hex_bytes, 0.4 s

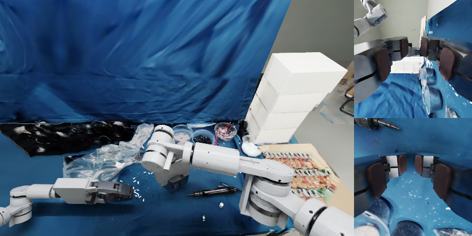R 20 852 374, 11 99 5, -93 12 -34, 29. L -176 715 288, 100 1 0, -1 100 0, 36. Base. Camera 864, 2 70 72, 100 -2 0

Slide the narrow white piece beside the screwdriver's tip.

8048397F8800800800B56800800800800800800A64800800800
